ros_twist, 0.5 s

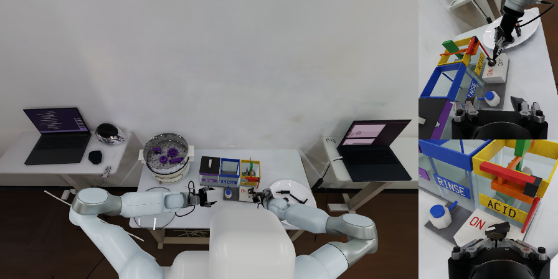R 536 -216 80, 64 29 -71, 42 -91 0, 0. L 456 20 210, 40 -65 -64, -89 -11 -44, 66. Camera -68 36 1339, 64 1 -77, 1 -100 -1

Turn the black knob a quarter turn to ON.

right_twist: {linear: {x: 0.020, y: 0.013, z: 0.000}, angular: {x: 0.00, y: 0.00, z: 0.00}}
right_gripper: {position: 0.000}
left_twist: {linear: {x: 0.000, y: 0.000, z: 0.000}, angular: {x: 0.00, y: 0.00, z: 0.00}}
left_gripper: {position: 0.066}
